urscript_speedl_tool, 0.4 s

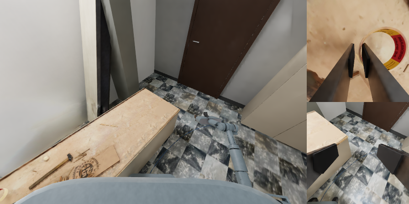R 439 764 558, 5 67 74, 100 -5 -2, 88. L -1014 939 -16, -24 97 -3, -11 0 99, 15. Base. Camera 1016, 1 72 69, 100 -1 0

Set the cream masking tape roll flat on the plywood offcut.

speedl(in_tool([0.000, 0.000, 0.000, 0.00, 0.00, 0.00]), a=5) # right
rq_move(1) # right
speedl(in_tool([-0.080, -0.045, -0.216, 0.00, 0.02, 0.01]), a=5) # left
rq_move(255) # left
set_base([0.000, 0.000, 0.000])
